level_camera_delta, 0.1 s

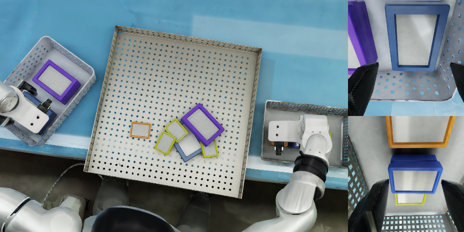R 330 927 125, 21 98 2, 8 -4 100, 57. L -371 885 192, -11 99 9, -60 0 -80, 78. Camera 966, 0 98 19, 100 0 0

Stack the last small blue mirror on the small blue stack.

R504499499500501499481 L500500500500500500501
